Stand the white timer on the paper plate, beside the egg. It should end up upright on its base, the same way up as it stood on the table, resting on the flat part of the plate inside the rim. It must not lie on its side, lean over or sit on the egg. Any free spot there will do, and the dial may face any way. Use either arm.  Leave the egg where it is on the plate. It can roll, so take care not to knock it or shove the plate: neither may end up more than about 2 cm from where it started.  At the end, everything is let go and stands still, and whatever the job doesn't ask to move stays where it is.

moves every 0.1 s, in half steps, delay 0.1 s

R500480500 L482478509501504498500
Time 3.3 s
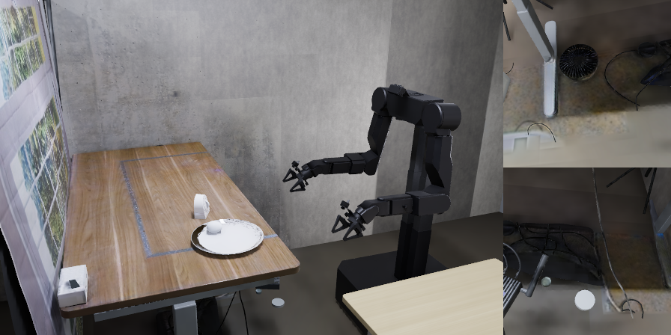C520 R548723786417553483470484594099e658700828 L592725657423555467471517594099e704700686

R496456505 L463454517503506497500
R494422506 L434416529504512501500
R492406504 L417392534506516502500
R490394505499502508500 L419390537508518501500
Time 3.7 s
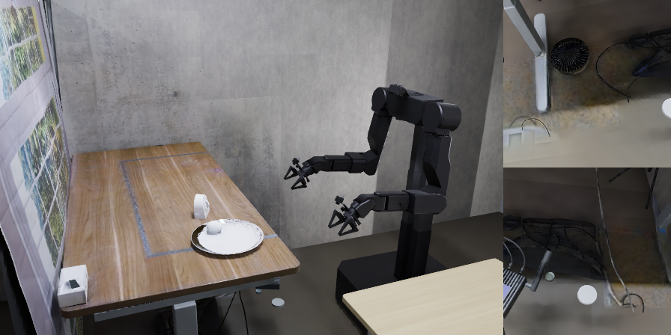C520 R550716785419556483469484594099e657700828 L584715661425561474479515597099e697698683

R484386510499502508500 L422396538509520499500
R482382511499502510500 L424402538508520496500
R482384515499502510500 L422402538509520497500
R487388513499502508500 L422406540509520497500
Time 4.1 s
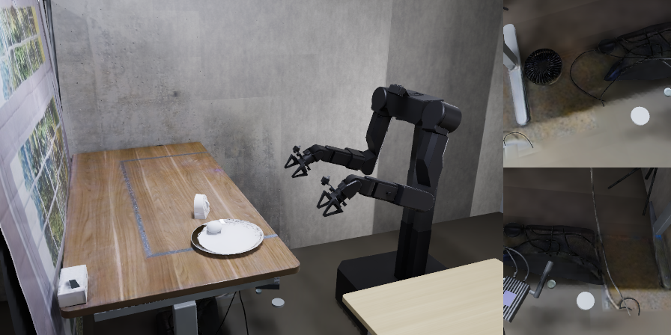C520 R549696785419556482469485594099e652699827 L569693669425566491495508600099e677692678

R487388513501502509500 L424416540510520495500
R486390510499502508500 L427422544511520493500
R487394513499502508500 L426422541509516492500
R489412513499502508500 L436434536508512496500
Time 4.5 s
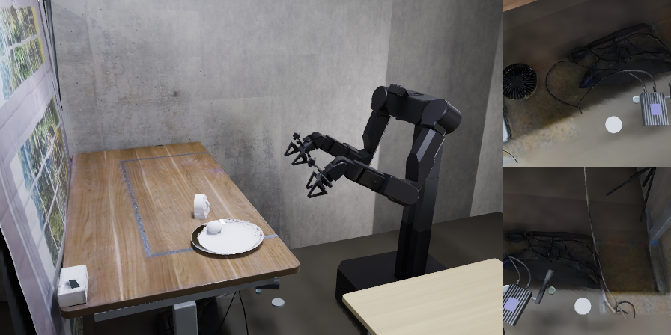C520 R549681784419556482469484594099e646697827 L557679675428570502506503600099e663684675

R491426514499502508500 L447448533505508497500
R492454512500504506500 L472480522504504495500
R492472512500504506500 L486502517
R494484513 L496508511
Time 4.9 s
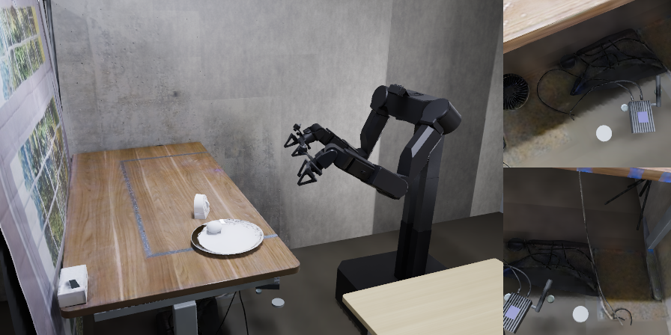C520 R548674785418554482469484594099e641696827 L551671678429570506510502600099e653678675

R494486513 L497506510
R494486513 L497504510
R494486513 L497504510
R494488511 L497504510
R496490507 L498502508
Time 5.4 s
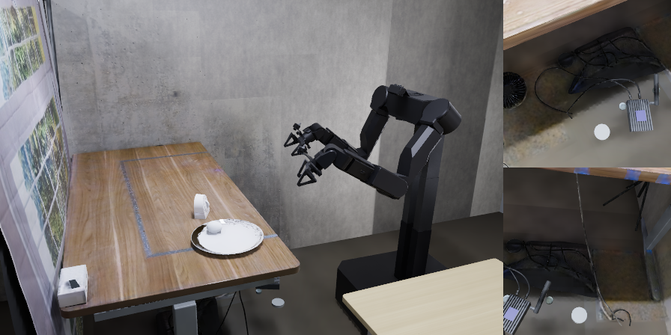C520 R548673786417554483470484594099e641695827 L551672679429571507510501599099e653678676

R499496504
hold
hold
hold
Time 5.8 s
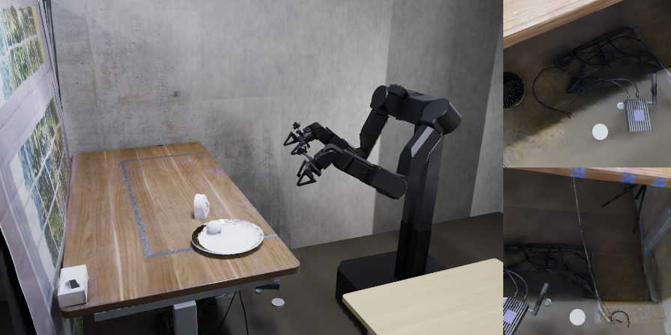C520 R547672786417553483470484594099e640695827 L551672679430571507510501599099e653678676

hold
B505500500
B510500500
B515500500
B519500500
B520500500
B521500500
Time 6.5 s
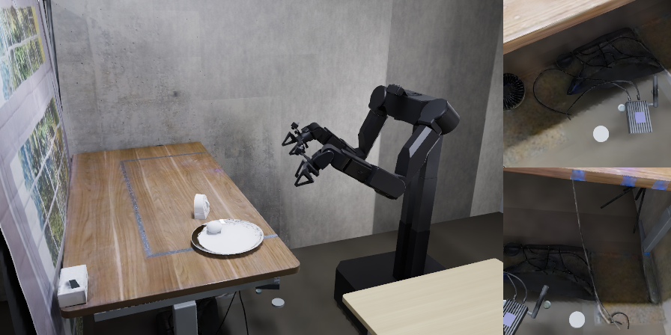C520 R544672785417553483470483594099e637695826 L547672678430571507510501599099e650678675

B521500500
B521500500
B521500500
B520500500
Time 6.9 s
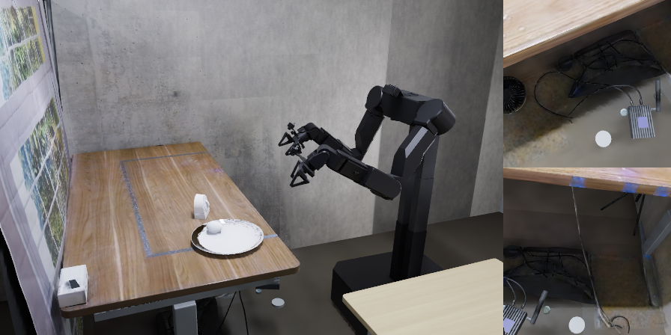C520 R539672783417553483470483594099e632695824 L542672677430571507510501599099e645678674

B520500500
B520500500
B520500500
B520500500
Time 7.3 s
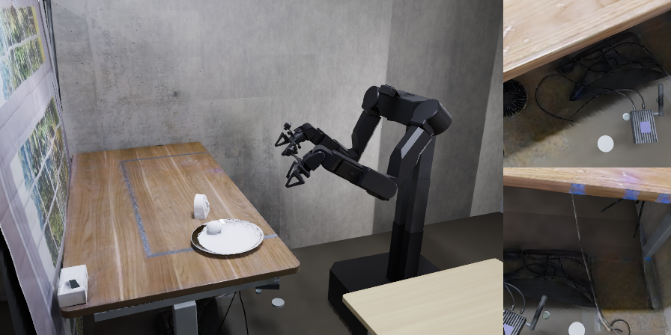C520 R535672782417553483470483594099e628695823 L538672675430571507510501599099e640678672

B520500500
B521500500
B521500500
B521500500
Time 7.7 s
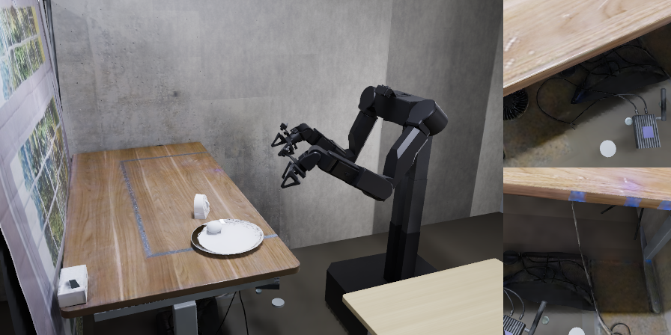C520 R530672780417553483470483594099e623695821 L533672674430571507510501599099e636678671

B521500500
B520500500
B520500500
B520500500
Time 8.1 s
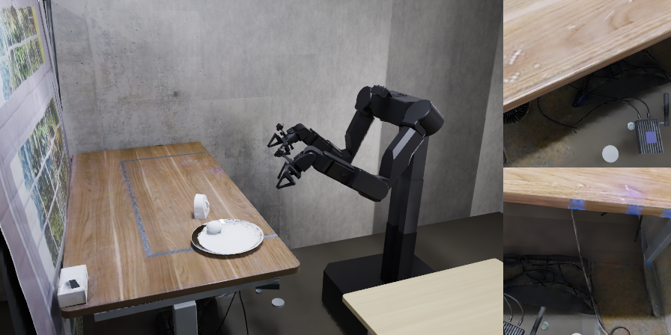C520 R525672779417553483470483594099e618695820 L528672672430571507510501599099e631678669

B520500500
B520500500
B521500500
B521500500
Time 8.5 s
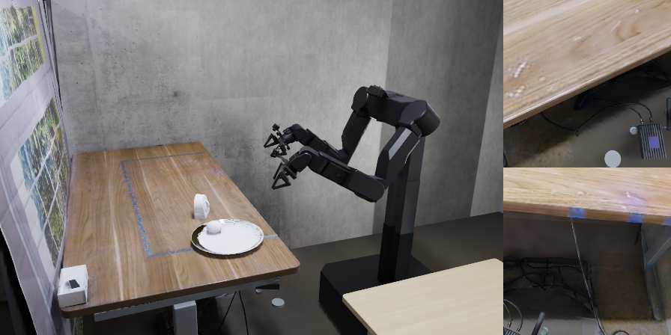C520 R521672777417553483470483594099e614695818 L524672671430571507510501599099e626678667

B521500500
B521500500
B520500500
B520500500
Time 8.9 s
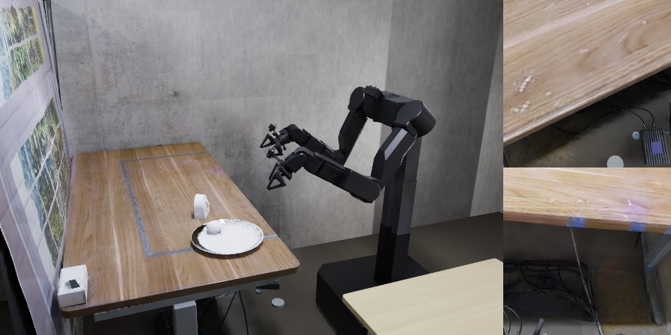C520 R516672776417553483470483594099e609695817 L519672669430571507510501599099e622678666

B520500500
B520500500
B520500500
B521500500
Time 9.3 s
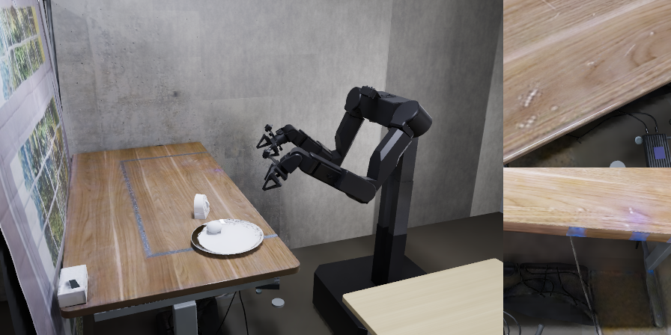C520 R511672774417553483470483594099e604695815 L514672668430571507510501599099e617678664

B521500500
B521500500
B521500500
B520500500
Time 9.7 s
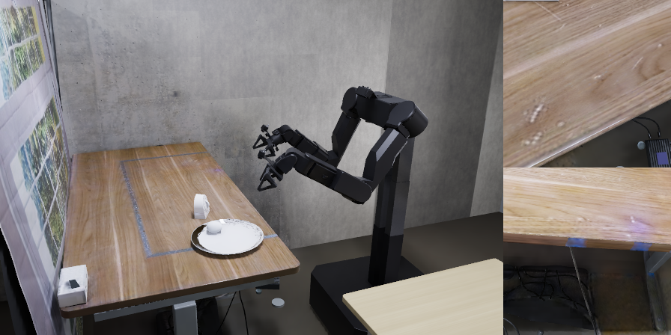C520 R507672773417553483470483594099e600695814 L510672666430571507510501599099e612678663

B520500500
B520500500
B520500500
B520500500
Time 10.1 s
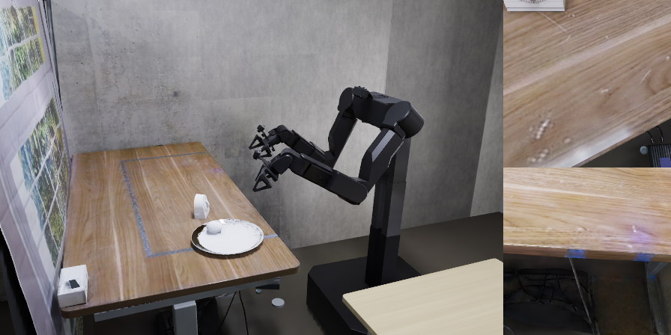C520 R502672771417553483470483594099e595695812 L505672665430571507510501599099e608678661

B521500500
B521500500
B521500500
B521500500
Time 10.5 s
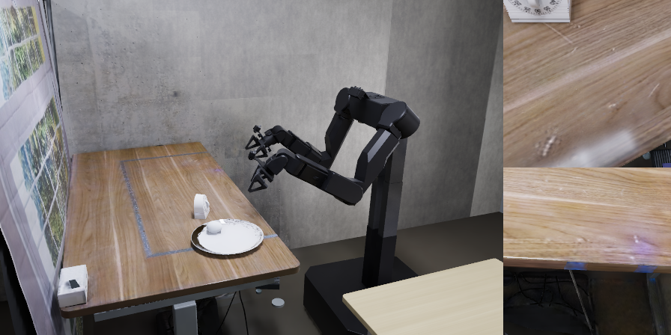C520 R497672770417553483470483594099e590695811 L500672663430571507510501599099e603678660

B520500500
B520500500
B520500500
B520500500
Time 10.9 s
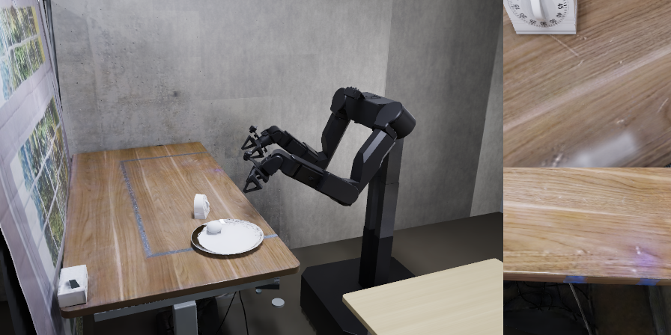C520 R493672768417553483470483594099e586695809 L496672662430571507510501599099e598678658

B520500500
B520500500
B521500500
B521500500
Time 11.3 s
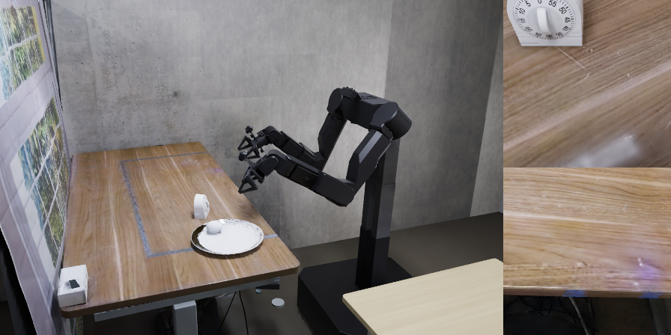C520 R488672767417553483470483594099e581695808 L491672660430571507510501599099e593678657

B521500500
B521501500
B520501500
B520500500
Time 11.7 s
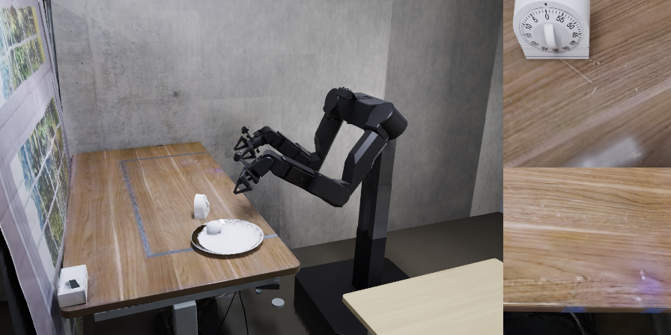C520 R483672765417553483470483594099e576695806 L486672658430571507510501599099e589678655

B520500500
B520500500
B521500500
B521500500
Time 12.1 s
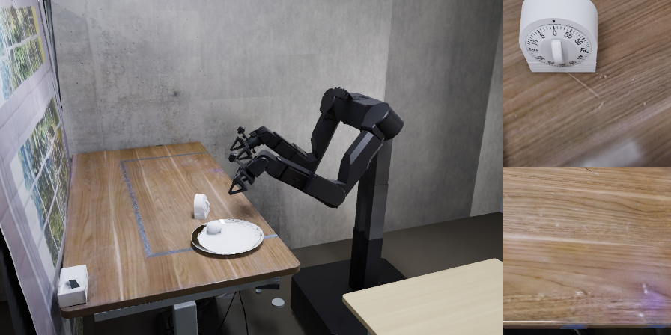C520 R478672764417553483470483594099e571695804 L481672657430571507510501599099e584678654

B521500500
B520500500
B520500500
B520501500
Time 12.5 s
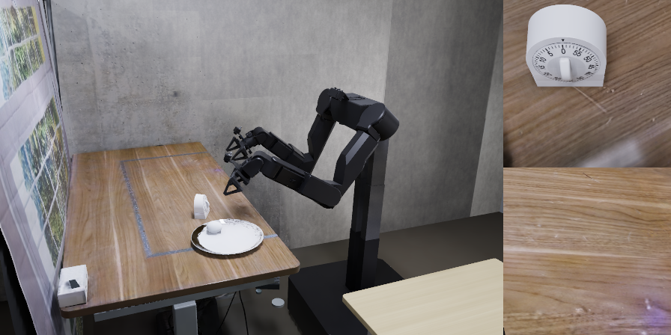C520 R474672762417553483470483594099e567695803 L477672655430571507510501599099e579678652

B520501500
B521501500
B521500500
B521501500
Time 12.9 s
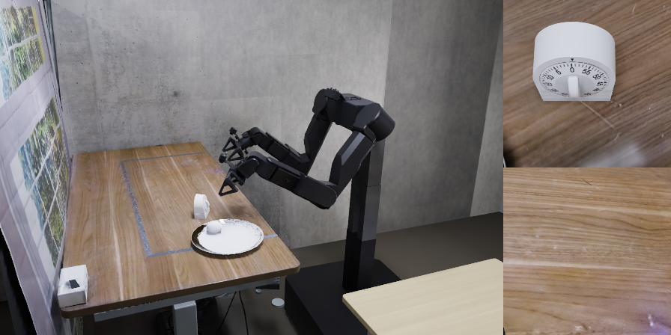C520 R469672761417553483470483594099e562695802 L472672654430571507510501599099e575678651

B521501500
B520501500
B520501500
B520501500
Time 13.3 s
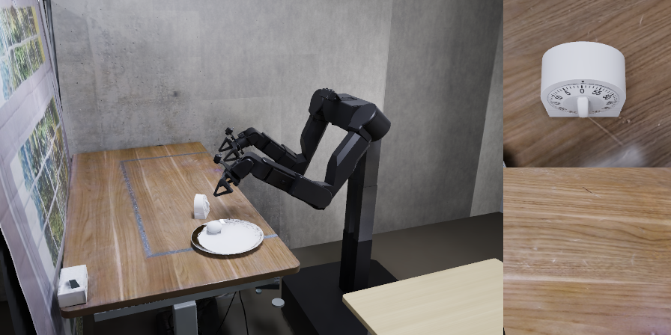C520 R464672759417553483470483594099e557695800 L468672652430571507510501599099e570678649

B520501500
B520501500
B521501500
B521501500
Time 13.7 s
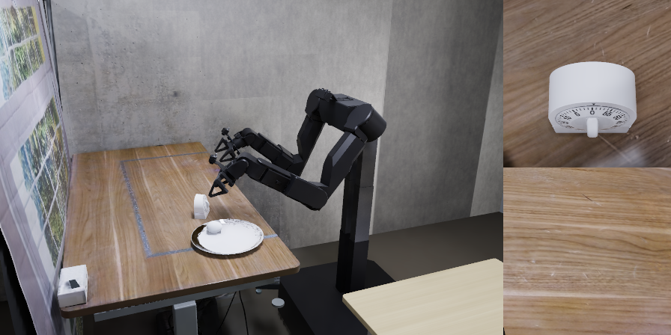C520 R460672758417553483470483594099e553695799 L463672651430571507510501599099e566678648

B516501500
B511501500
B506501500
hold
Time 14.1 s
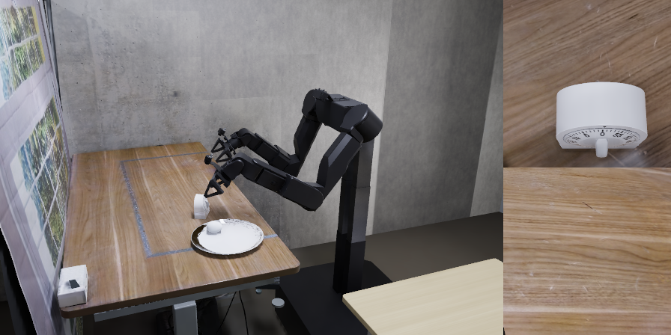C520 R456672757417553483470483594099e550695798 L460672650430571507510501599099e562678647

hold
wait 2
L480512508
L463522517499502502500
L462546521
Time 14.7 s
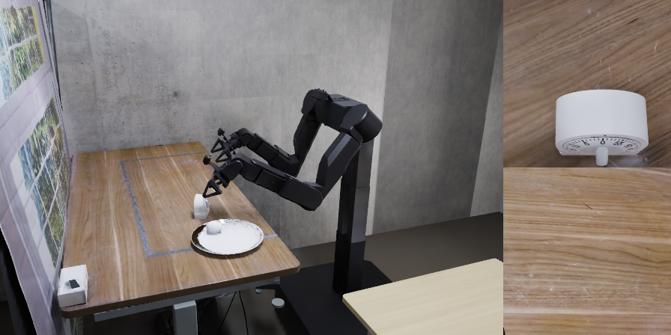C520 R456672756417553483470483594099e549695797 L456673651429570508511500599099e561677647

L472556516
L483558507
L492550504
L500542500
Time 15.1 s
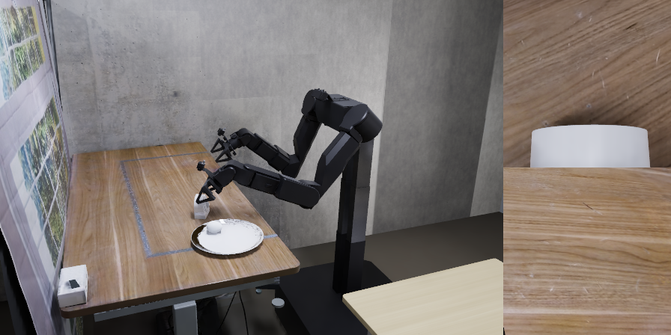C520 R456672756417553483470483594099e549695797 L451681654429569508511500599099e559677649

L503538499
L506538500
L508538501
L506534500
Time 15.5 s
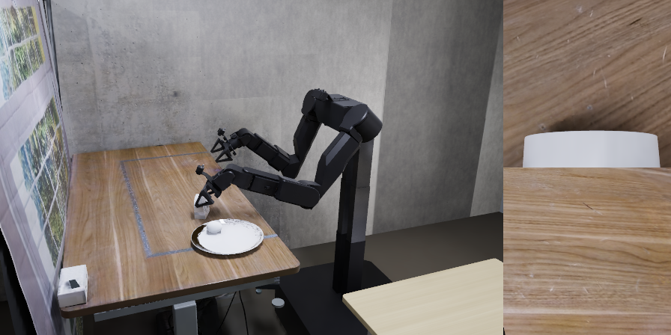C520 R456672756417553483470483594099e549695797 L450685654428569508511500599099e559677649

L505532497
L507532498
L509532499
L509528499
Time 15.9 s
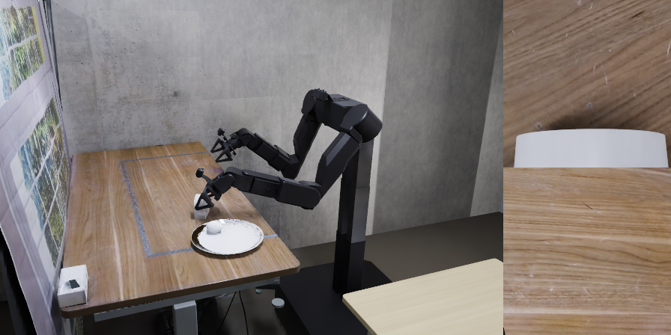C520 R456672756417553483470483594099e549695797 L450688654428569508511500599099e560678649

L507520498
L506514496
L506514496
L506514496499500497460
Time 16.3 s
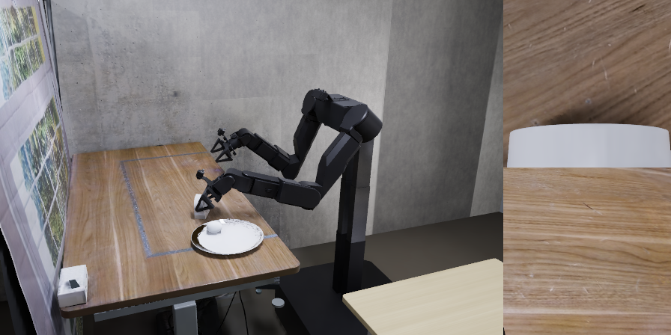C520 R456672756417553483470483594099e549695797 L450689654429570508511500599099e560678649

L505512497501500498460
L505510497501500498460
L504508495501500498460
L503506497501500498460
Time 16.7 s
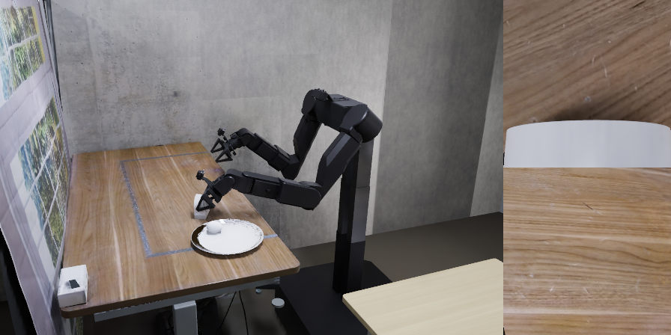C520 R456672756417553483470483594099e549695797 L451690654429570508512500599078e560678650

L503506497501500498460
L503506499
L503506499
L503506499
L503506499
L503506499
L503506499
L503506499
L503504499
L501476496
L501448496500500500490
L501406490
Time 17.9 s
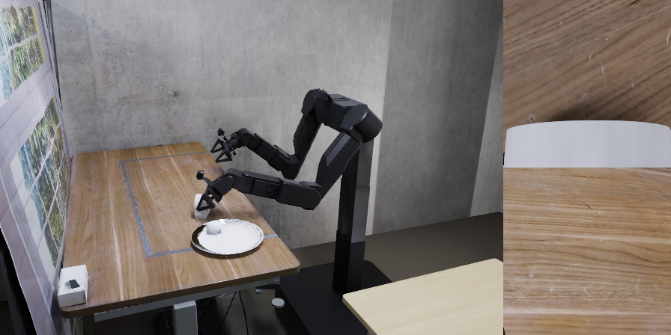C520 R456672756417553483470483594099e549695797 L452689655432572509512499599078e560678649

L499366483499502510490
L505364459497502516490
L512374437494500519490
L524404426495498515490
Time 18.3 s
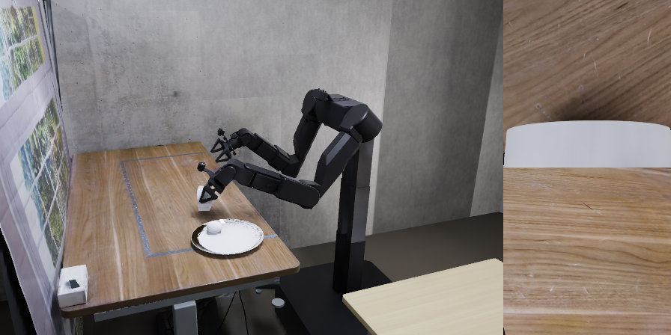C520 R456672757417553483470483594099e549695797 L456677651433574512515498599078e560676646

L532432428496500511490
L533444431496502511490
L537454426496500511490e539486437
L522462450495498509490e529486450
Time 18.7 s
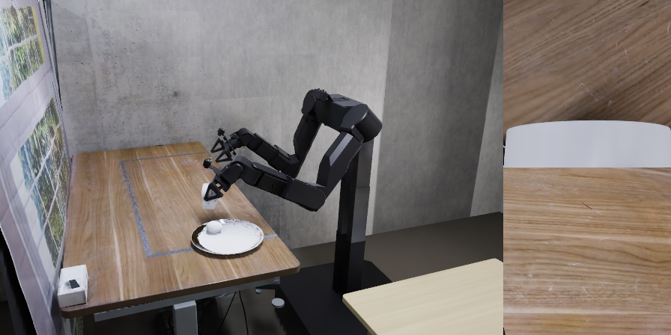C520 R456672757417553483470483594099e549695797 L463673639432572515518496598078e565674638

L525466447489500507490
L526460458495504509490
L536462440495502509490
L526464447495500509490e532480454
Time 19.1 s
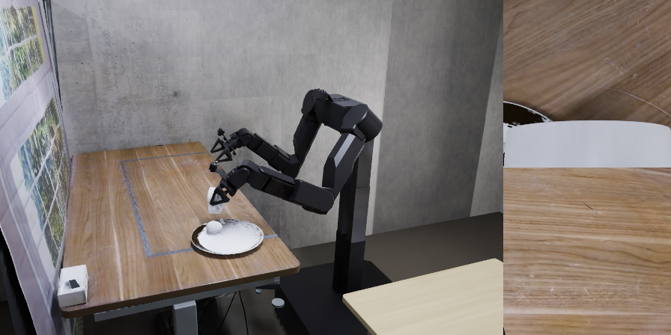C520 R456672756417553483470483594099e549695797 L471673628433572515519497598078e573673629

L523460449495500509490e533474450
L530462447493502508490
L535464438493502508490
L522470459496500507490
